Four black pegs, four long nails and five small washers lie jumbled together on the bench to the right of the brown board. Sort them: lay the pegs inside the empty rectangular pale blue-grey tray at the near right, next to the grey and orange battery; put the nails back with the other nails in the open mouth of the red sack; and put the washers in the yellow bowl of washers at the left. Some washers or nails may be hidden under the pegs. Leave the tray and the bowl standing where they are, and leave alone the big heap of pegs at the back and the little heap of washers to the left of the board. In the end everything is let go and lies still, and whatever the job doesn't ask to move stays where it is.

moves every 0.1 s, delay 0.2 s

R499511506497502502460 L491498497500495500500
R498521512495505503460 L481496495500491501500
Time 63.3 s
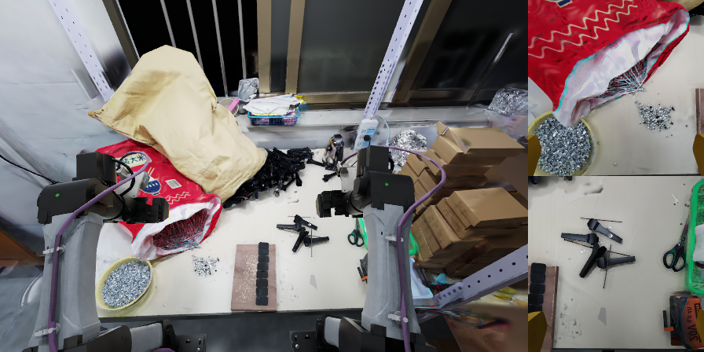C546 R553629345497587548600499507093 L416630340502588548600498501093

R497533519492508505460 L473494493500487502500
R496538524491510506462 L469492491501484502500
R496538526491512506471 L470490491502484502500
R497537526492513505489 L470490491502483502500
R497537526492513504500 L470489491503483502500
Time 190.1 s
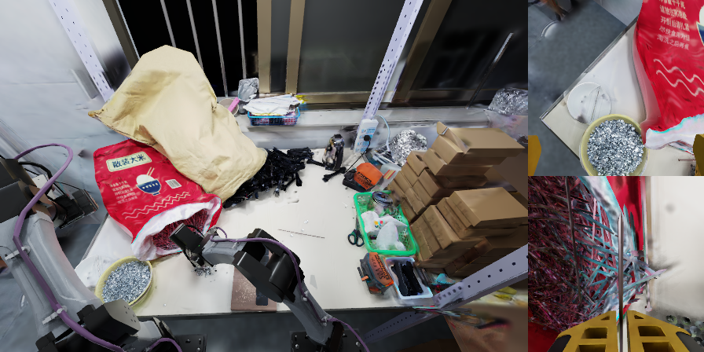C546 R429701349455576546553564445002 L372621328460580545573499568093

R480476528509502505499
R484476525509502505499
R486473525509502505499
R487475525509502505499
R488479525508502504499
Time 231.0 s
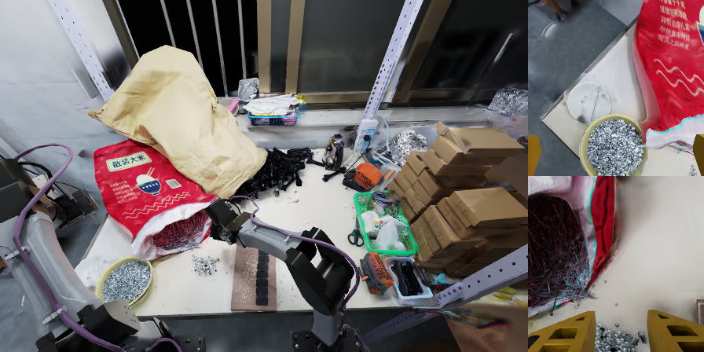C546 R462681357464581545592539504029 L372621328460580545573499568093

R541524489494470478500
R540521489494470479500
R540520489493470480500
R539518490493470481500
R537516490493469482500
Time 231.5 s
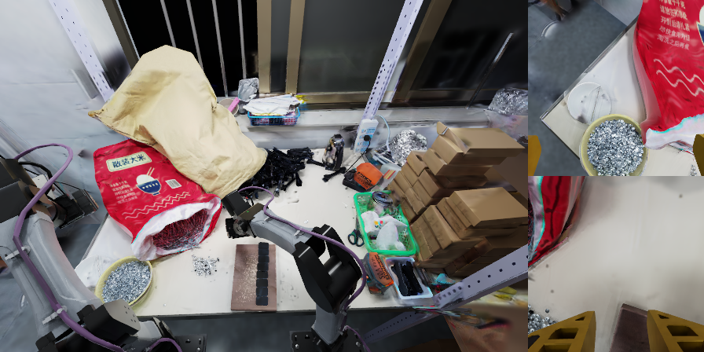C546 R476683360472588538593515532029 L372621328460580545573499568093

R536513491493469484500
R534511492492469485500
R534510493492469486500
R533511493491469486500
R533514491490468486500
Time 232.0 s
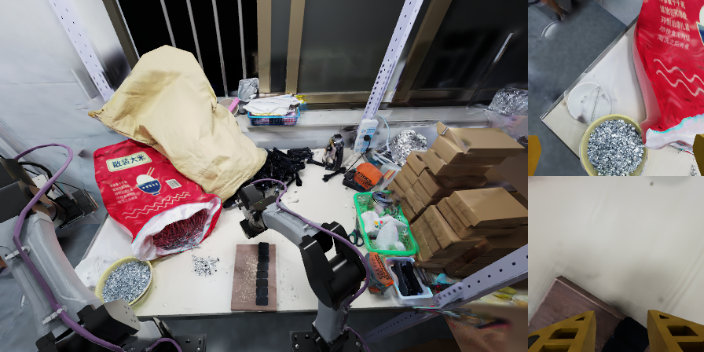C546 R490685362481593530580497560029 L372621328460580545573499568093

R533516490488468486500
R533518489487468486500
R534521489485469487500
R534524488484469487500
R534526487483469487500
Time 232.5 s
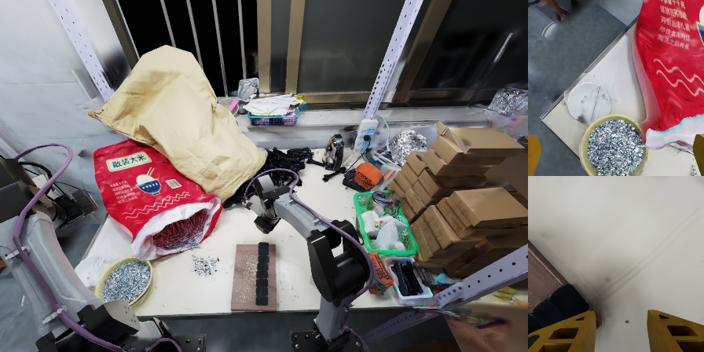C546 R500683366486595527558486580029 L372621328460580545573499568093

R533526487482468488500
R532526487482468489500
R533528487482469489500
R533531485481469489500
R532534485481469489500
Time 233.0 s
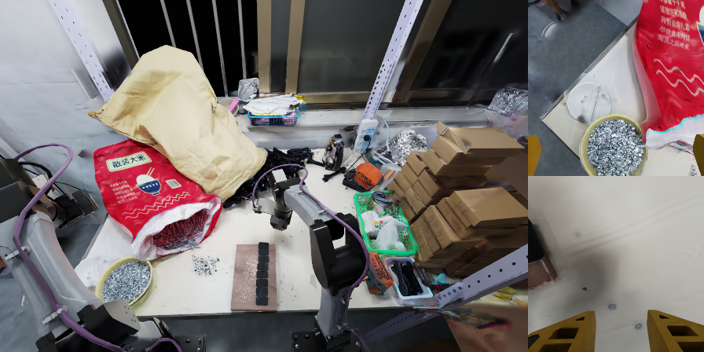C546 R513685370493598518522484596029 L372621328460580545573499568093

R526538484482477492500
R521539483484484494500
R517538482485491496500
R513537482486494497500
R510539481486497497500
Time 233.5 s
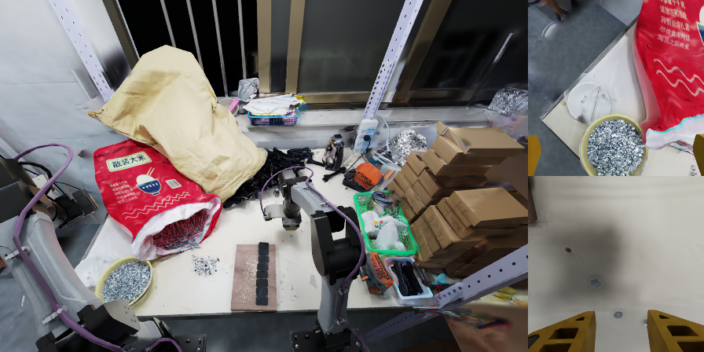C546 R521690371498599511494489599029 L372621328460580545573499568093

R508539480486498498500
R507537480487499498500
R506535479487500498500
R506534480487500498500
R506535480487500498500
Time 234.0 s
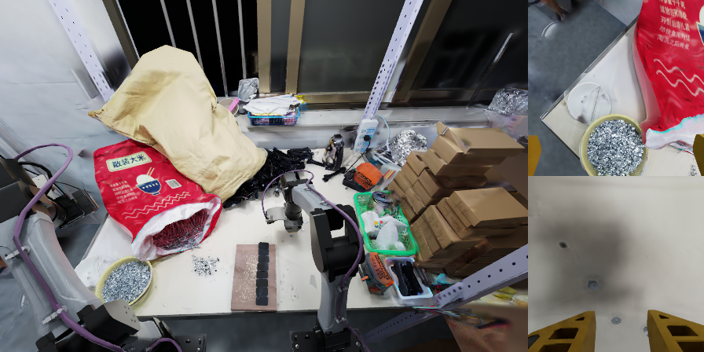C546 R523695371499599510490490599029 L372621328460580545573499568093

R506534479487500498500
R506533478486500498500
R506530478486500499500
R506529478487500499500
R506527478487500499500
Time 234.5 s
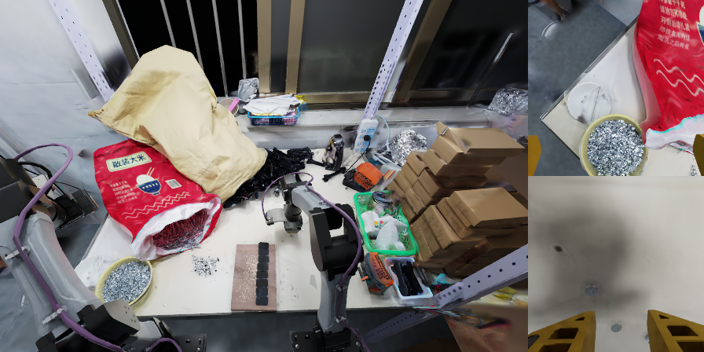C546 R523697372499599510490490599029 L372621328460580545573499568093

R506527478487500499500
R506526478486500499500
R506526478486500499500
R505523479487501499500
R503515481490500499500
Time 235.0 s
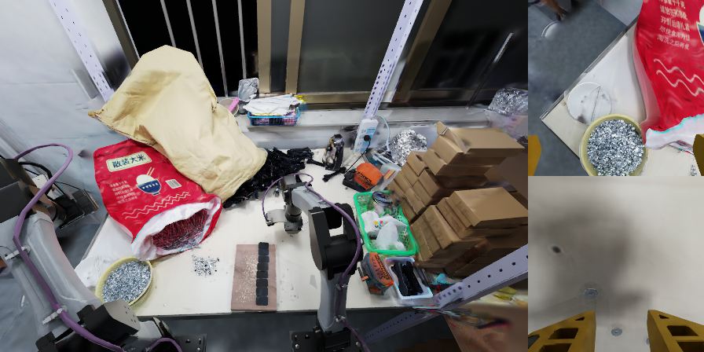C546 R523699371500600509490491599029 L372621328460580545573499568093

R501505486494500500500
R499500492496500500500
R498499495
R498499498
R498499500
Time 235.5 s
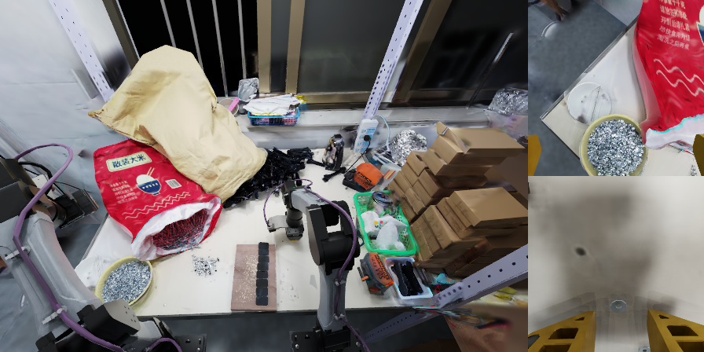C546 R525705367501600500490500600029 L372621328460580545573499568093

R497499502
R497499502
R497499502
R498499503
R499499503
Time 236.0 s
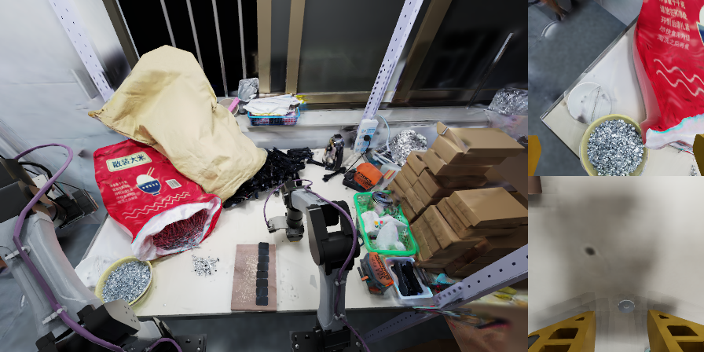C546 R525705366501600498490502600029 L372621328460580545573499568093

R499499503
R499498503
R499498503
R500499502
hold
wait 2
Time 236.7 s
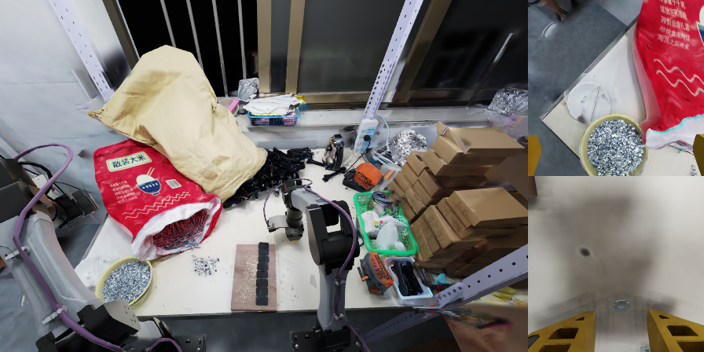C546 R525704366501600499490501600029 L372621328460580545573499568093

R500503501
R500506502
R499508503
R499509505
R499506506
R499503507503500501500
R498503507503500501500
R498503507503500501500
